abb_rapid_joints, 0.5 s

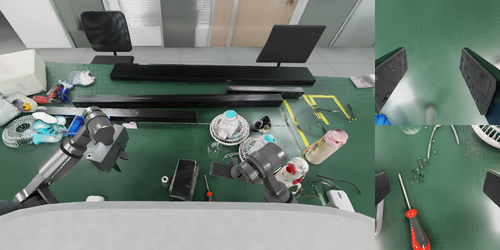R joints 122 -90 -125 -110 1 119 45, 375 -174 139, 41 -7 -91, -18 -98 0, 94. L joints -109 -85 134 -110 -20 120 53, 424 289 113, -1 0 -100, -97 26 1, 51. Torso joints 317. Base. Head 0 52. Camera 59 2 835, 63 0 -77, 1 -100 1
T_ROB_R: MoveAbsJ [122.2,-90.4,-125.0,-110.2,0.8,119.5,44.8], vmax, fine, tool0;
T_ROB_R: g_MoveTo 94.0;
T_ROB_L: MoveAbsJ [-109.3,-84.6,134.2,-110.4,-20.0,119.8,53.2], vmax, fine, tool0;
T_ROB_L: g_MoveTo 51.5;
Set_torso [316.7];
Set_base [0.0,0.0,0.0];
Set_head [0.0,52.1];

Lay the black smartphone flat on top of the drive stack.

T_ROB_R: MoveAbsJ [121.8,-88.4,-123.8,-111.8,2.0,119.7,44.1], vmax, fine, tool0;
T_ROB_L: g_MoveTo 51.6;
Set_head [0.0,52.0];
